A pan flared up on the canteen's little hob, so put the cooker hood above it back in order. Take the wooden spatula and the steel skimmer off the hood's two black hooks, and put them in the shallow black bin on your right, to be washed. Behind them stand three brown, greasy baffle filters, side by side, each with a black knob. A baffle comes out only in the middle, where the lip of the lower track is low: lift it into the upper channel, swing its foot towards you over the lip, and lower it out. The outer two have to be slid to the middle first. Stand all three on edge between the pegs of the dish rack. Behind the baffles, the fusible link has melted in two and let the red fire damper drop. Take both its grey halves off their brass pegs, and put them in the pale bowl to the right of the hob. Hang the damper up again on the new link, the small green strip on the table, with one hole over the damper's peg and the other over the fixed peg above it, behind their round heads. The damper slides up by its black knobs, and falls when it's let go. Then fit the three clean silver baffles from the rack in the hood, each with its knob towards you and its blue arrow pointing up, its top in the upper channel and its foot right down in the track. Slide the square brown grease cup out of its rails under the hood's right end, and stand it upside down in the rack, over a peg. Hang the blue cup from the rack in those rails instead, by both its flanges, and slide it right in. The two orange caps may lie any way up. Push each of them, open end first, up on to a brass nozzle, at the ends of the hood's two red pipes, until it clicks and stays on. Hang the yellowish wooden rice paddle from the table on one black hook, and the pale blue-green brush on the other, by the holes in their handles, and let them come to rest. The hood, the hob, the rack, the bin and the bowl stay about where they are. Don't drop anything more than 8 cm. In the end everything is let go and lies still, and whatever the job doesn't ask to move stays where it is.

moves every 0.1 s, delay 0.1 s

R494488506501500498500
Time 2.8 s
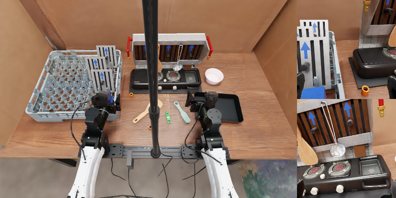C559 R562671356491502600597522508088 L453674362522508597598499478088

R488476513501500496500
R479473519501501495464
R476468523503504494464
R479474523503506494483
R481480524503508495500
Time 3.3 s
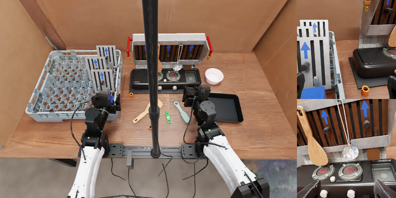C559 R551668362485506599597518513053 L453674362522508597598499478088

R479479524504508495500
R475480525504507496500
R475479526505508496500
R474479527505508496500
R473479527505507497500
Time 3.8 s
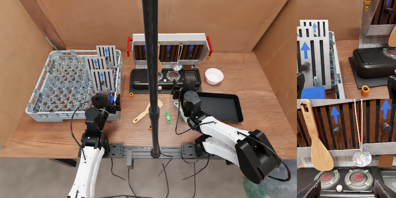C559 R539667373489508599599511510053 L453674362522508597598499478088

R472479527505507497500
R471479528506506497500
R470479527506506497500
R469481526506506497500
R467482526506505497500
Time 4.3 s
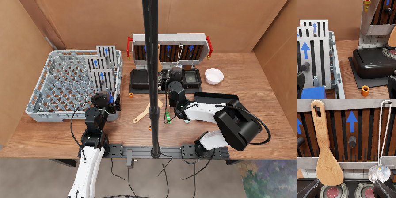C559 R528665384494507600600505506053 L453674362522508597598499478088

R468483525506505496500
R469485527505505496500
R469486529505504497500
R479487521505503498500
R490488523503502499500
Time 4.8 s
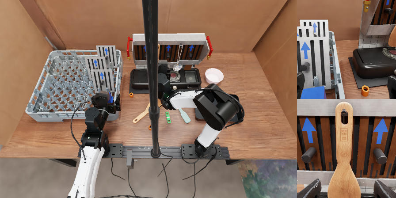C559 R515664396498504600600499502053 L453674362522508597598499478088

R498488526
R499488525
R501491525
R498492523
R496491522
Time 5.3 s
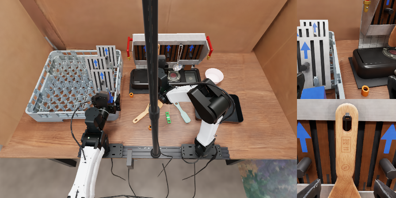C559 R513664405501503600600498499053 L453674362522508597598499478088

R496491518
R496491516
R497491515
R497491515
R497491514
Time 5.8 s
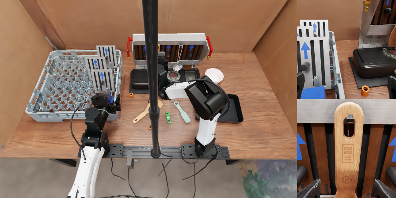C559 R513664410501503600600498500053 L453674362522509597598499478088

R497491514
R498491513
R499491510
R499491508
R498491507
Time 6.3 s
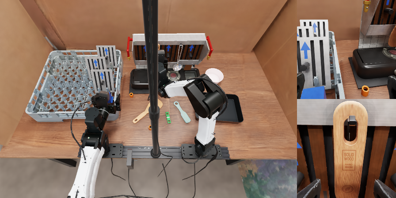C559 R513664413500503600600498500053 L453674362522509597598499478088

R498491506
R499491506
R499492506
R499493505
R499496503
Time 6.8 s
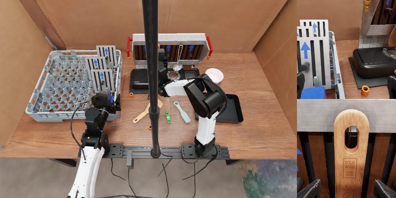C559 R513662414500502600600498500053 L453674362522509597598499478088

hold
hold
hold
hold
R500500500500500501460
R500500500500500501460
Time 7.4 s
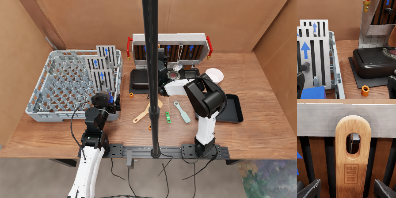C559 R512662415500501600600498500053 L453674362522509597598499478088

R500501500500500501469
R500500500500500501475
R500500500500500501475
R500500500500500500475
R500497499501500501490
R500494499
R500492499
R501488498502500502490
